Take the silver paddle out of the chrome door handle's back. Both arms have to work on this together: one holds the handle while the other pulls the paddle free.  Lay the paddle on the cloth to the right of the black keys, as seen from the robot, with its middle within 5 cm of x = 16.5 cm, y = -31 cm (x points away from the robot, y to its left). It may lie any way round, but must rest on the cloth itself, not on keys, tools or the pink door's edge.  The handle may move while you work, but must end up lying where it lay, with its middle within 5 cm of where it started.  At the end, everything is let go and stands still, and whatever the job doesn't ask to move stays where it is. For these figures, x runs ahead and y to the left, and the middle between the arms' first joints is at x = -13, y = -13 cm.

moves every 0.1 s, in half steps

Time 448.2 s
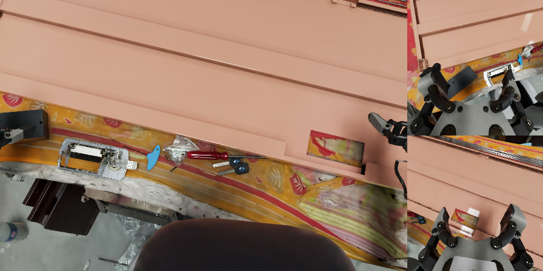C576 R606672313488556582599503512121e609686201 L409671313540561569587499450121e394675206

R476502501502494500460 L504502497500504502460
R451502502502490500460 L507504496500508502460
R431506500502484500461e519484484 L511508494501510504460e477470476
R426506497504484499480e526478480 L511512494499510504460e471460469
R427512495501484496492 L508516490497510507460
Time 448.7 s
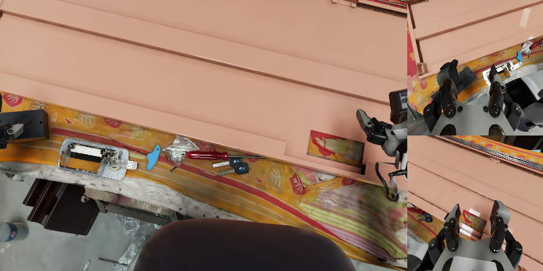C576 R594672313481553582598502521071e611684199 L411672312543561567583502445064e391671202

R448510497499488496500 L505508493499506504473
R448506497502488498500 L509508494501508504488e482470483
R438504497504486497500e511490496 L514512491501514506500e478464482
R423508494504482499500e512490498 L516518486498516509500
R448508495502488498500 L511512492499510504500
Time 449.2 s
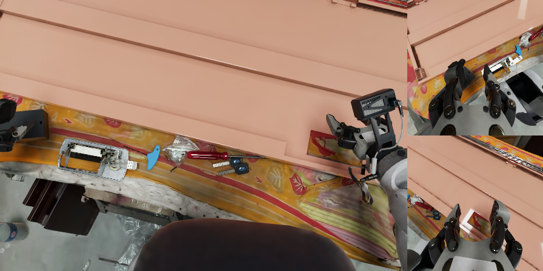C576 R579674312472552581594500533070e612683198 L414674310546563563577506437037e388665200

R447508493502488498500 L511510494499510504500
R437508493502486498500 L512514491501514506500e487480495
R423508492502482500500 L516516490501516506500e487478495
R446504495504488499500 L509514492497510505500
R448504495504488499500 L509512494499510504500
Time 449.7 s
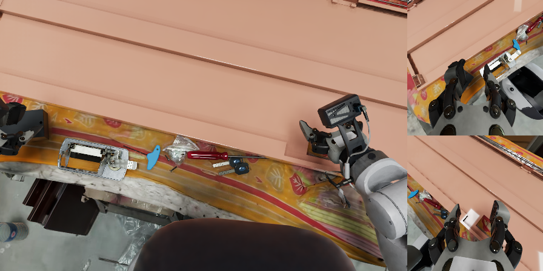C576 R564677311463551577590498544070e611684200 L417677308550565557569510428037e386662199

R435508491504484499500 L512514491501514506500
R422510490504482499500 L514516491501516506500
R445506493502488500500 L509510494501510504500
R445506493502488500500 L509510496499510504500
R437508491504486499500 L513512493501514506500e488482502
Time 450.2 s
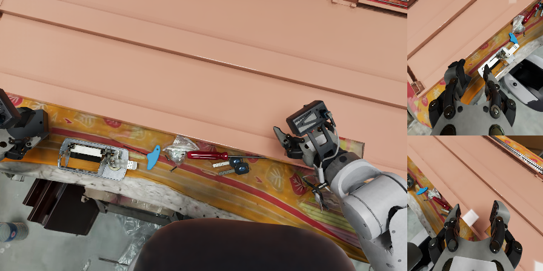C576 R551679309456550574585496553070e609686203 L420680306553567552560513421037e385661200

R422510488504482501500 L515514493501516506500e488480502
R447506491502488500500 L509514492499510504500
R447508491502488500500 L509512494499510504500
R437510491504486499500 L511516494501514506500
R423514486502482500500 L513516493502516508500
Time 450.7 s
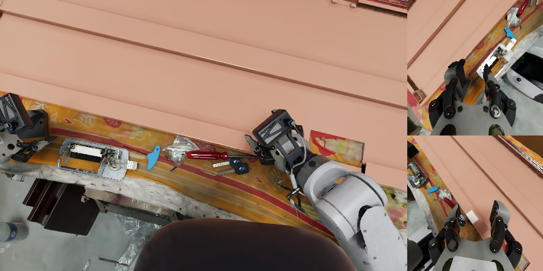C576 R533682306446549569576493564070e605688207 L424682304557568546548518414037e382657201

R449508490502488500500 L509514492499510506500
R449508492502488500500 L506518491497510507500
R437512491502486500500 L511516492499514506500e472428504
R423516486502482500500 L510522488500516508500e473424510
R447510491502488500500 L504520491497510507500
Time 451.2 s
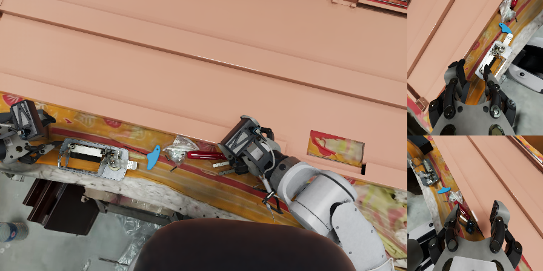C576 R520685304439548563569492572070e600691211 L426685303558570541538521410037e377643201

R449510490502488500500 L504518491497510505500
R438512488504486499500 L509516494501514506500
R425516485504482501500 L511520492500516508500
R449512490502488502500 L507516492499510504500
R451514490502488500500 L505516493499510504500
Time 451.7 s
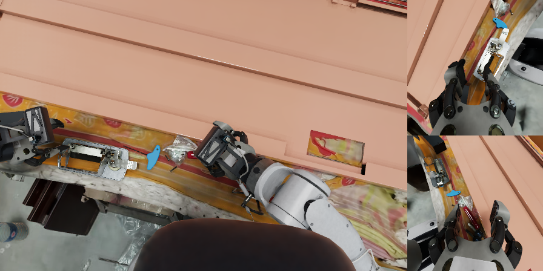C576 R505688301432547557559489580070e595693214 L429689301559573534526522406037e375636205

R438514488504486497500 L507518492499514506500e492468518
R425518485502484500500 L509520492500518508500
R447510489502488502500 L503516495499510506500
R448514488502488500500 L503516495501510506500
R440518488502486498500 L507518494501514506500
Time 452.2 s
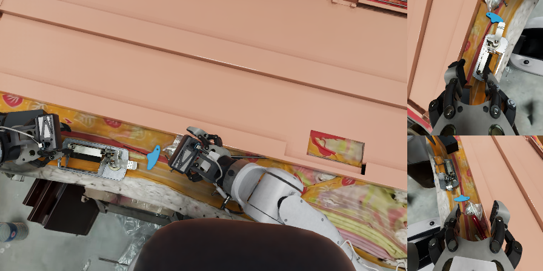C576 R491692298427546549549487586070e589695218 L430693300558576528514525404037e373631209

R427520485502482500500 L509522492499516506500
R449512490502488500500 L505516495499510504500
R451516490502488500500 L503516495499510504500
R438520488504486499500 L505520495501514506500
R432524486504484499500 L505522495502516508500
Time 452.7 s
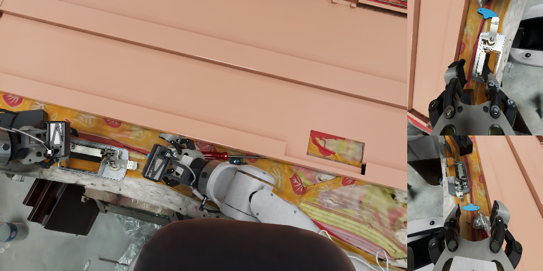C576 R476697295421546541538484591070e582695223 L432697299558579522501526403037e373629214

R449514490502488500500 L503516495499510504500
R460514494502490500500 L504514497499508504500
R462512494502492500500 L502514498499508504500
R465514491502492498500 L502512498500508502500
R470510494502492500500 L500512498500506502500
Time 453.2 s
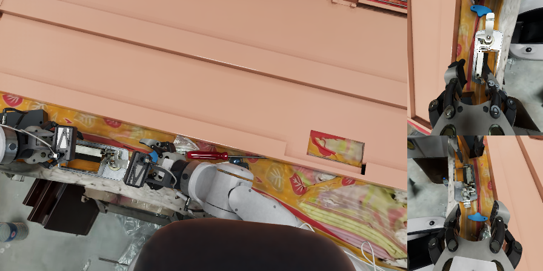C576 R467700294419546536531483593070e577696226 L433700298557580517493526404037e373628217

R477508497 L500510498500504502500
R481506498500496500500 L500508498500504502500
R483504497 L500506498
R487504499502496500500 L500506500498502502500
R489504496 L500506500
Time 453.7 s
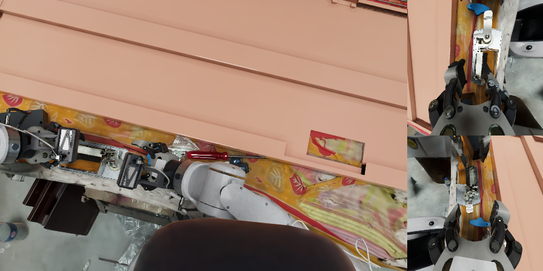C576 R463702293417546533528482594070e575695227 L433702298556581516489526404037e373627219

R489504498 L500506498500502502500
R487504499500498500500 L500506498
R489504498 L500504498500502500500
R494502499
hold
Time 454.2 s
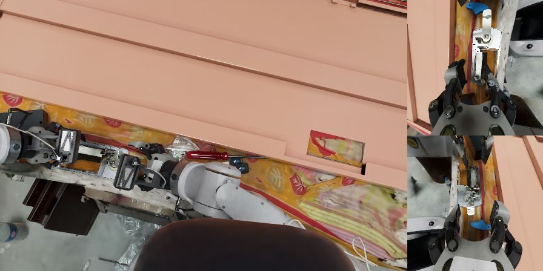C576 R461703293417546532527482595070e573695228 L433702298556582515488527404037e373627220

hold
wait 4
R477506507 L512514498494504501500
R455514511 L522526497488506502500
R465508507 L516520499490504502500
R473514506 L506522499493504504500
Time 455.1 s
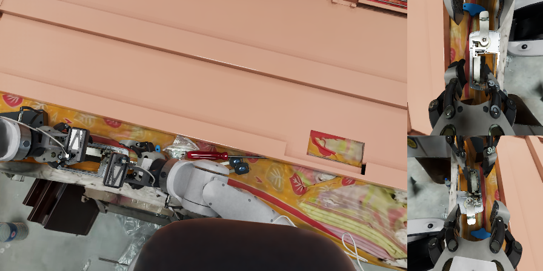C576 R455705294417546532526481595070e568695230 L435706297555583508484520403037e373626226

R473520510 L502526500493504504500
R473524508 L504526499492504502500
R483512506 L502514502
R489512504 L502512502
R491514504 L502514502
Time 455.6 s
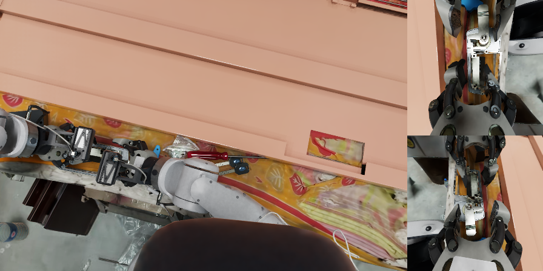C576 R450709296417546532526481595070e565695231 L436711297554584504482516403037e374624231

R491516504 L500514500498502500500
R493512504 L500512500
R494508501 L500508500
R496508501 L500508500
R496510503 L500508502
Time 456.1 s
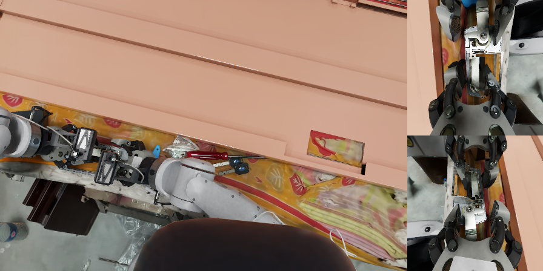C576 R448712296417546532526481595070e563694231 L436713297554584503481516403037e374624233

R496512503 L500508500
R496510503 L500506500
R498504500
hold
hold
hold
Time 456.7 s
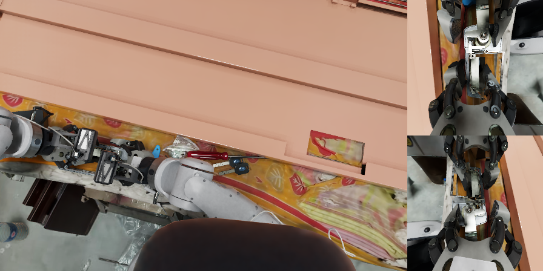C576 R448713297417546532526482595070e563694231 L436714297554584503481515403037e375624234

R500506500500500498460 L500500500500500500464
R500510502500500498460 L500500500500500500464
R502512502500500500460 L500500500500500500477
R502514502500500500460 L502500500500500500479
R502512500500500498460 L502500498500500500479
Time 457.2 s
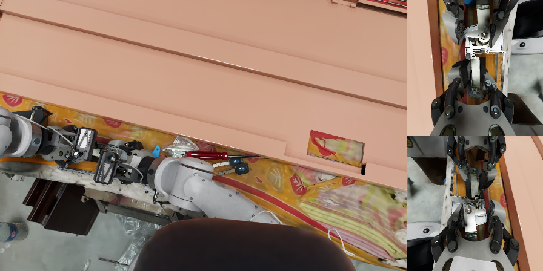C576 R447713297416544532526481595055e563694231 L436714298554584503481516403022e375624234

R504512499499500496460 L504500497498500500479
R504512499 L504500497
R504512499 L504500497
R504512499 L504500497
R504512499 L504500497
R504512499 L504500497
R504512499 L504500497
R504512499 L504500497
R504512499 L504500497
R504512499 L504500497
R504512499 L504500497
R504512499 L504500497
R507512503 L503498495
R509512506 L503496493
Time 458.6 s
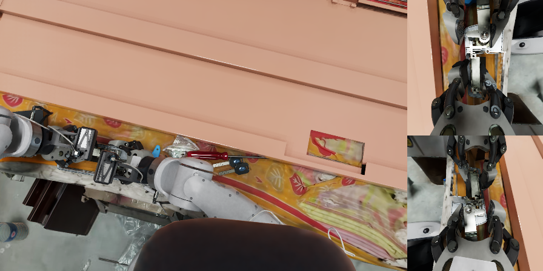C576 R447713297416545532526481595055e563694231 L436714298553584503482515403022e375624234

R512512508 L502494491
R512512510 L500490492
R513512512 L501486494
R515512513 L503484495
R515514511 L505480495
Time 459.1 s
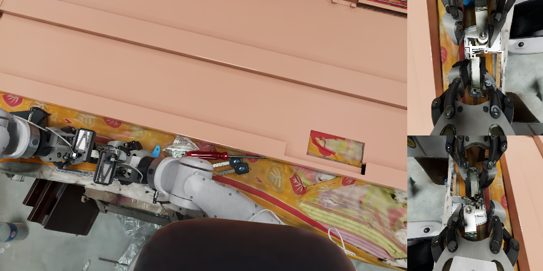C576 R447713297416544531525481595055e563694232 L435712296553585503481515403022e374624232

R512516510 L505476495502500498490
R509512506 L504474501
R507512505 L505476503504498499490
R507514503 L505480503
R507510503 L504484501
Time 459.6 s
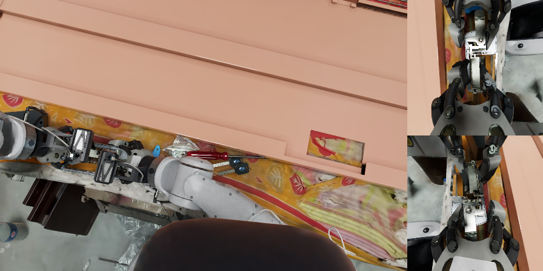C576 R447713297416545531525481595055e563694232 L436708296554584504483516403022e373625228

R506508501 L502484502504500497490
R504506501 L503484504
R504506499 L502484502
R504504499 L504486499
R502502500 L502490498
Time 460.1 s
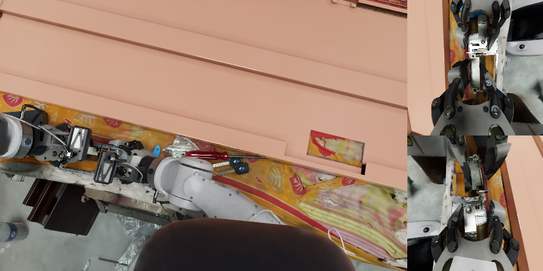C576 R447713297417545532526481595055e563694231 L436705297555583506483519403022e373624227

L500494498
L499496496
L501498496
L502498498
hold
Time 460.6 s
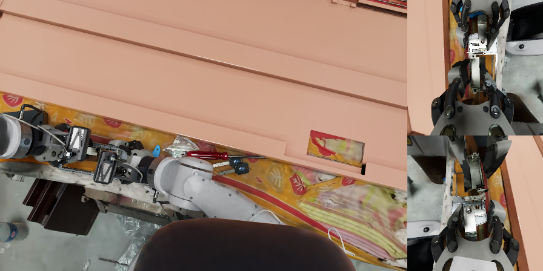C576 R447713297417546532526481595055e563694231 L436704296555584506483518403022e373624227

hold
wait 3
R502498498498500500520 L502492500502498500490
R502494498498500500520 L502484502506498499490
R504482497500500500517 L500478502508498498490
R507470494 L499476504508496498490
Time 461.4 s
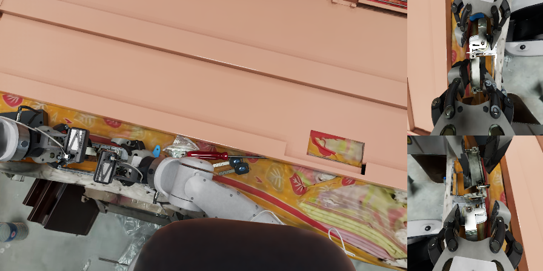C576 R448713297418547532526482595073e563694231 L436702296555583508484520403022e373623224

R521456492 L503474505506496499490
R533452491 L508472507506496499490
R548452496501504504500 L515480505
R560454502499506504500 L519488502
R564456505498508502500 L523492501
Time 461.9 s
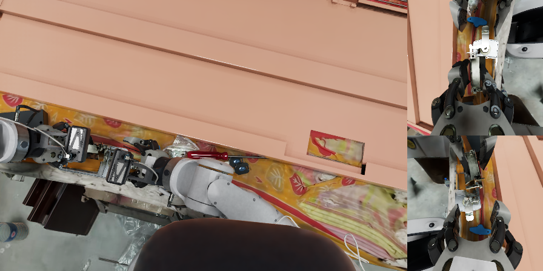C576 R459702295418547533529483594073e570695229 L439697296556582512487523404022e373623222

R542470505 L517494503
R542472503501504504500 L525492501498502500490
R558472504498506502500 L539492502e502512520
R571468509498508502500 L549490500e503510522
R546476507 L533490501
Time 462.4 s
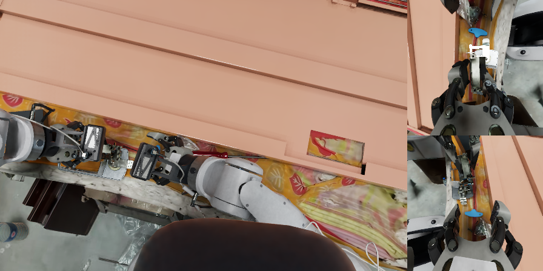C576 R473696296420547537534485593073e578695226 L447696296555582511486522403022e373624226

R547480509500506502500 L541492500498500500490
R559476506498506502500 L558494496
R572474511498508502500 L572492491496502499490
R549482508 L548494494
R549484508500506502500 L546496496498502500490
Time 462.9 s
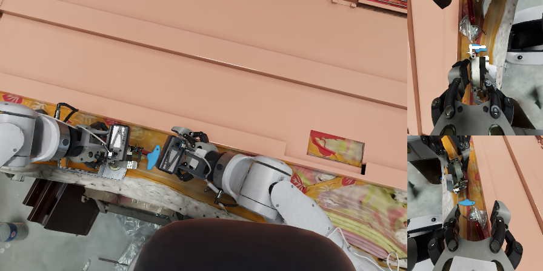C576 R485692298422547540539487591073e585694223 L459695295556583509486519403022e374623233

R560480506498506502500 L558496496496500501490
R574478511500508500500 L570494491
R549486508 L546496494
R549486508500504502500 L545498492498502500490e517474543
R560484506498506502500 L558498494496500501490e526468556
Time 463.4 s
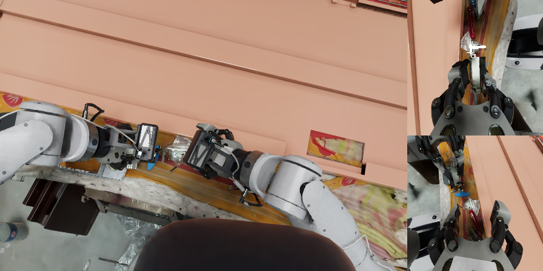C576 R500689299423548543543489589073e594692219 L474694293556583506487516402022e379620245

R576482513500510500500 L567496490496502503490
R550488506 L543500493
R550488506500504502500 L545502492496502501490
R560486506498506502500 L558502494
R576484513498508500500 L567502490496502501490
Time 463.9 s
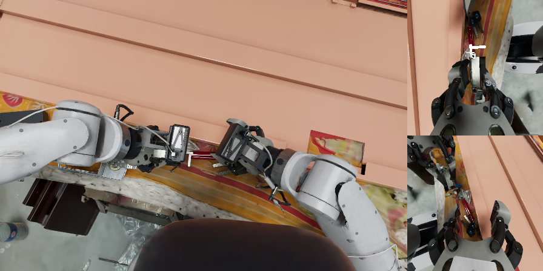C576 R516686301426548546549491587073e603689214 L489694291556583503487513402022e386615258

R549488508 L543502491
R551490508502506500500 L542502495496500501490
R560490506500506502500 L556504494
R575488509498508502500 L567504490496502501490
R550490506500506502500 L543504493
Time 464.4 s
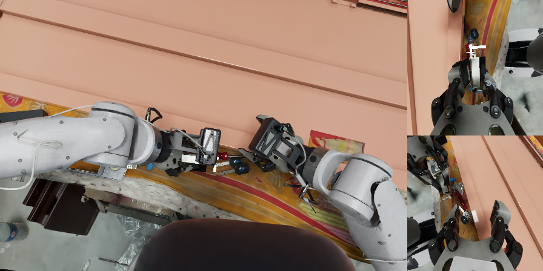C576 R531684303428549550553493584073e610684208 L502694289556583500486509401022e397613269

R552492505500506500500 L544504495e544484534
R560490504498506500500 L556506492496498501490e556482541
R576488511500508500500 L567506488
R553492507500506502500e512490479 L544504497
R552494505498506502500e512490479 L545506492496500501490
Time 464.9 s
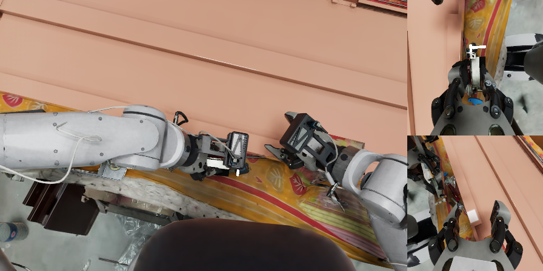C576 R545683304431549552557494582073e616680203 L515695286555583498486506401022e409611278

R560492504498506502500 L556510494
R575490507498510500500 L567510490496500501490
R552492505500506500500 L543508493e551486520
R552494503500506500500 L543508493498500500490e555484517
R562492501498506502500 L554512495498500502490
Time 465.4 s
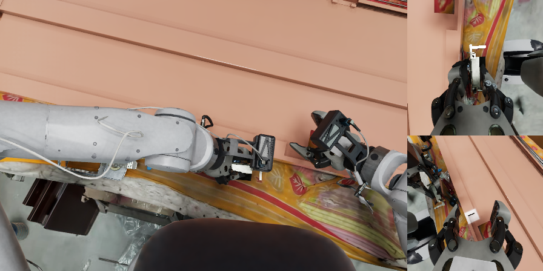C576 R558682304433550555561496579073e619676198 L527697284555583495487503401022e421610283

R575492505498508502500 L565512488496502501490
R552494505500506500500 L543510493
R552494503500506500500 L543514493498498500490e551496510
R561490499498506502500 L555518490496498501490e568496510
R576490500498508502500 L563520487
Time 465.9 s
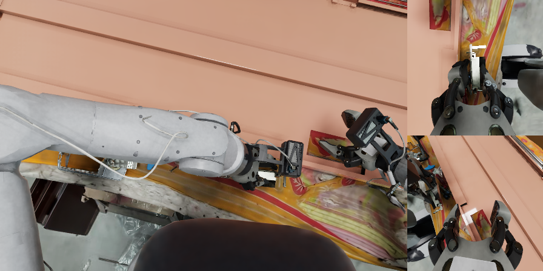C576 R575681304436551558566498575073e623671193 L542701280555583492486500401022e437611287

R551494501 L542514495498500500490
R549496502500506500500 L539520492
R561494497498508500500 L549528492496498501490e564506501
R575492498498510502500 L560534483494500501490e575506498
R549492500 L537524492
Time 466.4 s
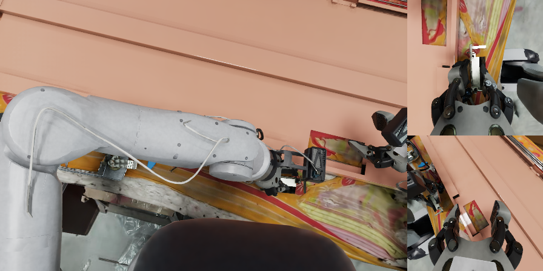C576 R590680304440552560571500571073e624668190 L555707277555583489486496401022e452614288

R545494499500504500500 L530530496498500500490
R546494496500504500500 L529540494
R551494498498506502500 L529542490496500501490e551508491
R528494498 L517524494e541486489
R518494500 L505522505
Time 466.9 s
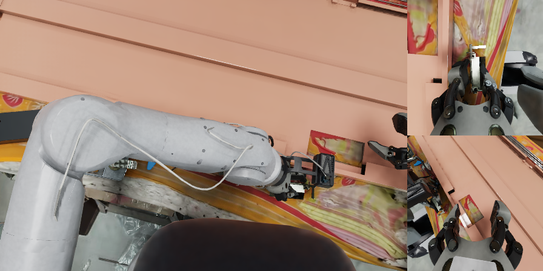C576 R600680303441553561573501569073e625666189 L561714275555583487486493401022e461616287

R516494499502502500500 L505524505
R518494500 L504526501
R514494499e507484494 L504522501498498500490e527494492
R510496500e509484494 L505516503e529486490
R504496501 L501514506
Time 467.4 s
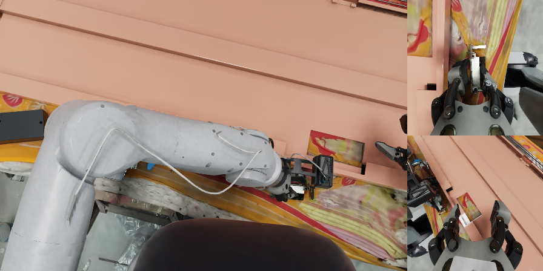C576 R603680302442553562574501568073e626664188 L562719274555583486487492401022e466617285

R500494502 L499512506
R498494502 L499510504
R496494501 L500512502e515494495
R496494501 L500512502e519492492
R496494503 L499508504
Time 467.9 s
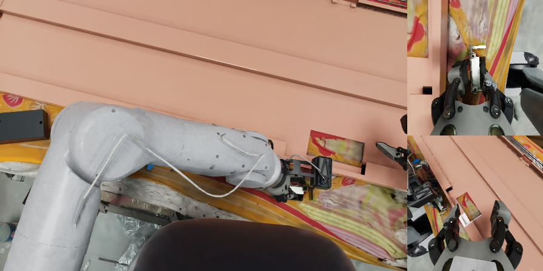C576 R604680302442553562574501568073e626664188 L562722274555582486487492401022e468616284

R496492503 L499502506
R496492503 L497502507
R496494503 L497502507
R496494503 L497502507
R496492503e504492497 L497504507
R496492503 L497504507
R498496500 L497502507
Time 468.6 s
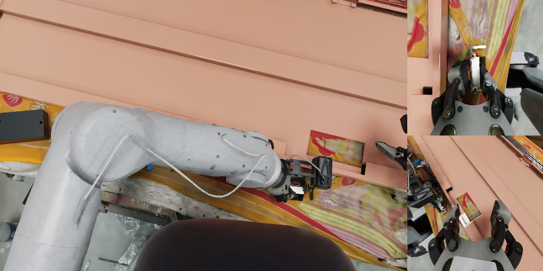C576 R603680302442553562573501568073e627663188 L562722274555582486486492401022e469616284

R498496500 L497502507
R498494502 L497502507
R496494503 L497502507
R496494503 L497502507
R496494503 L499502506
R496494503 L499502504
R496494503 L499502504
R496494503 L499502504
R498496502 L499502504
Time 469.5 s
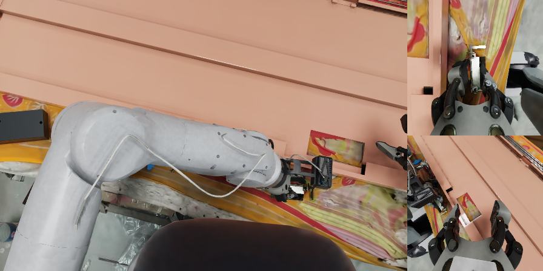C576 R603679303442552562574501568073e627663188 L562722274555582486486492401022e469616284

L499502504
L499502504
L499502504
L499502504500500500522
L499502504500500500522
L499502504500500500519
L496506509502498502506
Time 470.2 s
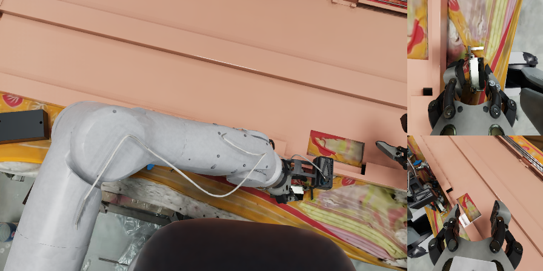C576 R603679303442552562574501568073e627663188 L563721273555582485485491401040e468616284

L496506509
L496506509
L496506509
L496502509
L496496509
L489470508
L484444503
L479416506
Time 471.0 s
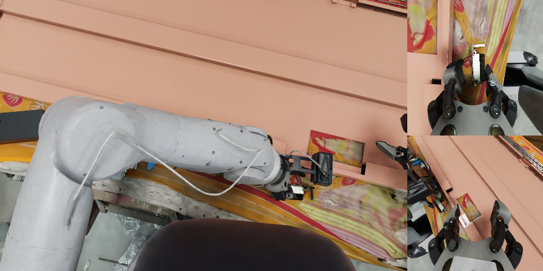C576 R603679303442552562573501568073e627663188 L560716275554583487487493401042e466612284

L470406511
L481438508
L496476499
L500498490
L501498494
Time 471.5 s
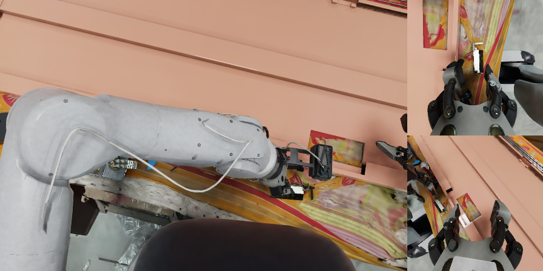C576 R603679303442552562573501568073e627663188 L557705277555583487487493401042e460603284

L501498496
L501498496
L501498496
L501498496
L501498496
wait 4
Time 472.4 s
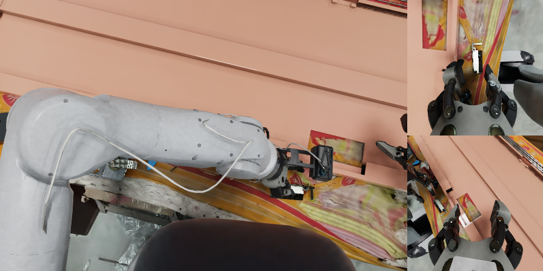C576 R603679303442552562573501568073e627663188 L557704277555583486487493401042e460603284

hold
hold
hold
hold
hold
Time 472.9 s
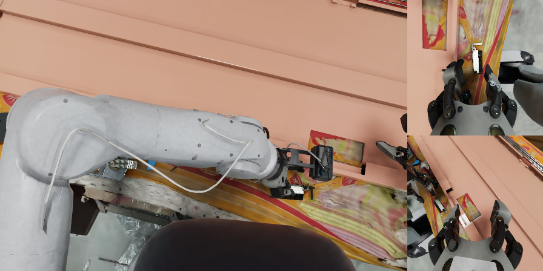C576 R603679303442552562573501568073e627663188 L557704277555583486487493401042e460603284

hold
hold
hold
hold
hold
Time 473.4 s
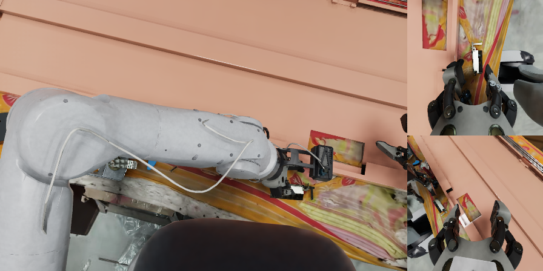C576 R603679303442552562573501568073e627663188 L557704277555583486487493401042e460603284

done
